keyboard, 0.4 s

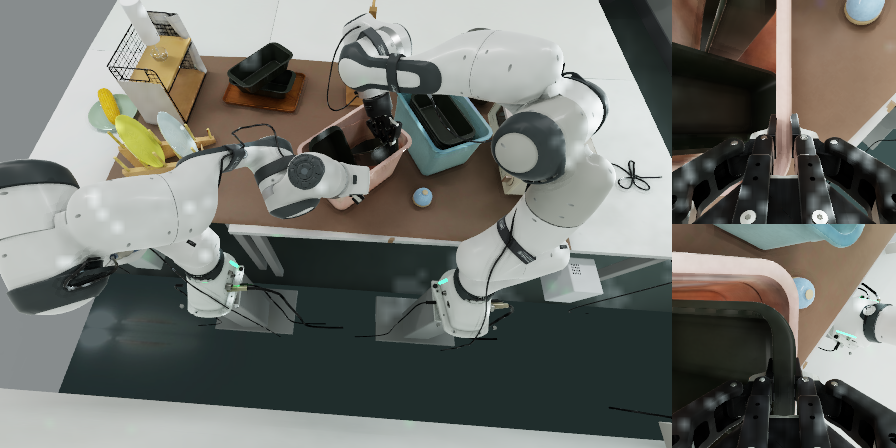R 167 762 605, 34 84 -41, 54 -54 -65, 18. L 54 784 479, 31 85 42, 64 14 -76, 14. Camera 951, 1 91 42, 100 -1 0

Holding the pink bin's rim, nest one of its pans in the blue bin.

R> d6 r51 s7 i2 j1 x18 L> x14
